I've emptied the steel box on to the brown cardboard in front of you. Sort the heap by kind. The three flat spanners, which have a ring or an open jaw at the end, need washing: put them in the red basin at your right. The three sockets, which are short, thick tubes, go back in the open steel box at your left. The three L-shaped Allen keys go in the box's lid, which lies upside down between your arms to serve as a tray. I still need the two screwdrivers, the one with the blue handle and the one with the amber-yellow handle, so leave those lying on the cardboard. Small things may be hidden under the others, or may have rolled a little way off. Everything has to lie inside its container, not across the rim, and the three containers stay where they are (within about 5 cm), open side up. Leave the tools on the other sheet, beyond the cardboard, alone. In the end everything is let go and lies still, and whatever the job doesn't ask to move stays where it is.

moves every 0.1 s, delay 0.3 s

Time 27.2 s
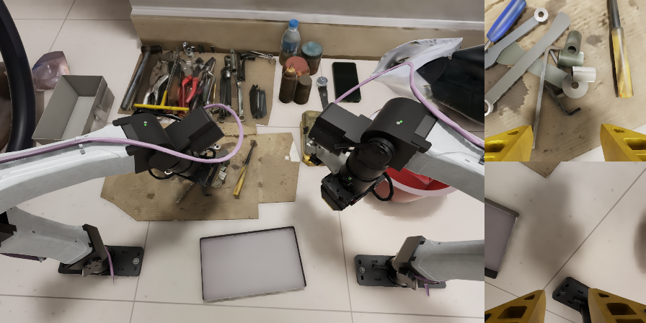C563 R549643301499600499581501559030 L473656324515594530591499458047

R501506503500497499500 L507513504501500500500
R499506503 L504513504
R499506503 L503513504
R499505504 L502513503
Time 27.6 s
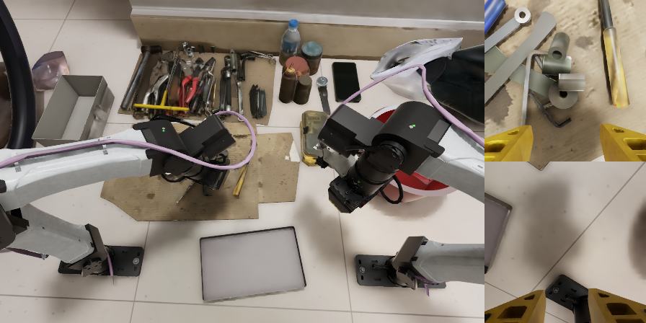C563 R551643300499600500579501561030 L477660324516594530590498456047

R498505504 L502513503500501501500
R498505503 L502512503
R498504503 L501509502
R498503502 L501507500
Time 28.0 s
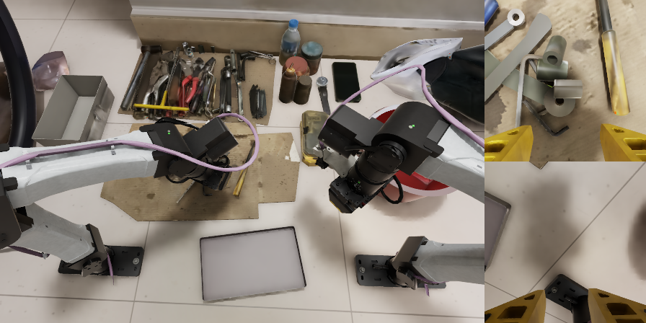C563 R551643300499600500579501562030 L478663325517594530590498456047

R499502501 L499506500
L499506499
L498506499
L498506499
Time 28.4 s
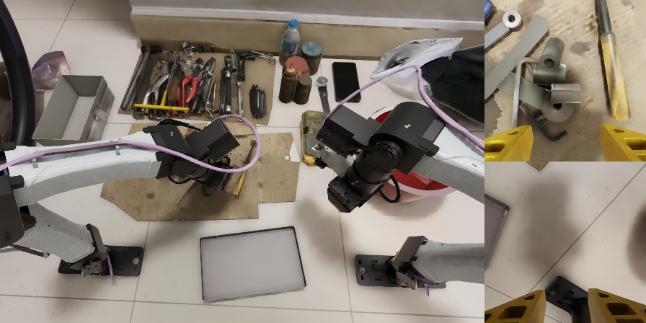C563 R551644301500600500578500562030 L478664325517594530590498456047

L498505500
L499503500
hold
hold
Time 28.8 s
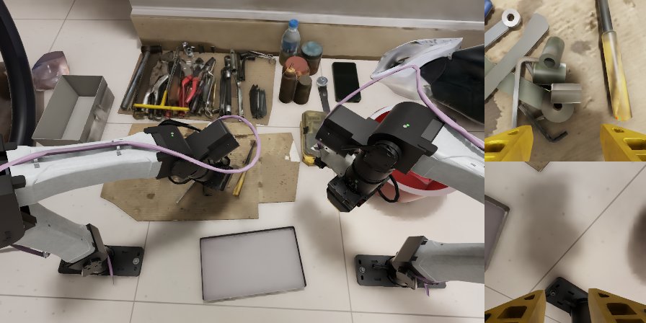C563 R551644301500600500578500562030 L478665325516594530590499456047

hold
L502503510497503502490
L505506520494507504490
L507506529491510505494
L510502533490513505500
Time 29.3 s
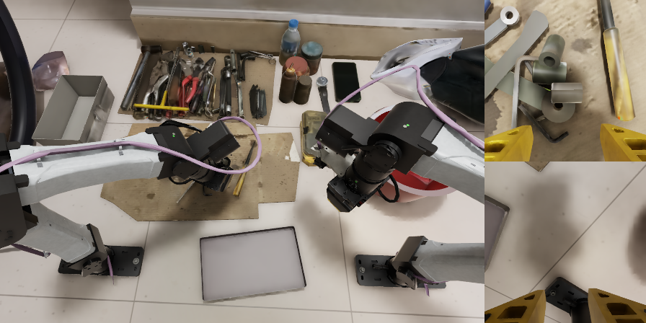C563 R551644301500600500578500562030 L478666325516594529589499455043

L509502528490515505500
L508505521490515505500
L503505511492512504500
L501507504494509503500
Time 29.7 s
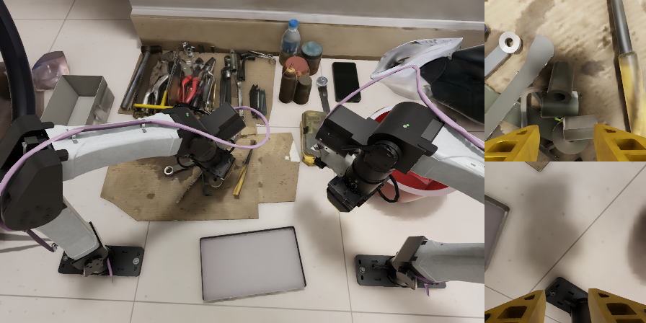C563 R551644301500600500578500562030 L481669337512597520585500448037

L501507501496506502500
L502507502497504501500
L503503503498502500500
L503501504
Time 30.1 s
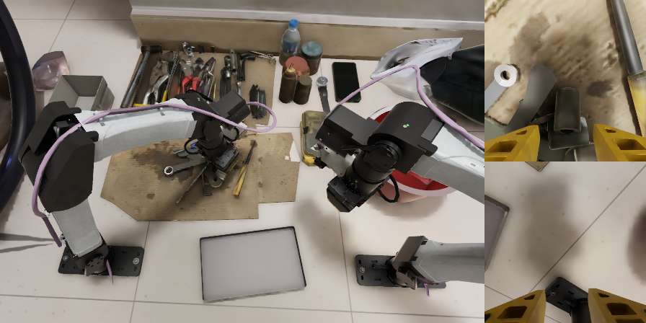C563 R551644301500600500578500562030 L481673339509599512579501439037

L504501505
L504503506
L504504505
L503505505
